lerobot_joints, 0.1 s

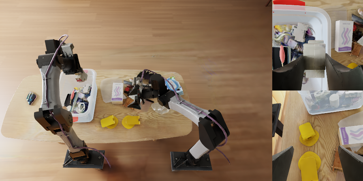R joints 36 95 66 4 -51 -13, 280 53 210, 0 96 -26, 99 -3 -12, 81. L joints 12 105 120 -69 16 1, 420 353 285, 62 -16 -77, 2 -98 21, 35. Camera -129 11 961, 53 1 -85, 2 -100 0
{"right_j1.pos": 36.3, "right_j2.pos": 94.5, "right_j3.pos": 66.1, "right_j4.pos": 3.6, "right_j5.pos": -50.9, "right_j6.pos": -12.6, "right_grip.pos": 93, "left_j1.pos": 12.5, "left_j2.pos": 104.6, "left_j3.pos": 119.7, "left_j4.pos": -68.7, "left_j5.pos": 16.4, "left_j6.pos": 1.4, "left_grip.pos": 41}

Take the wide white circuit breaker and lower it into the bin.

{"right_j1.pos": 36.0, "right_j2.pos": 94.7, "right_j3.pos": 65.4, "right_j4.pos": 3.1, "right_j5.pos": -51.1, "right_j6.pos": -13.0, "right_grip.pos": 94, "left_j1.pos": 14.1, "left_j2.pos": 105.5, "left_j3.pos": 112.1, "left_j4.pos": -61.7, "left_j5.pos": 11.7, "left_j6.pos": 5.6, "left_grip.pos": 0}
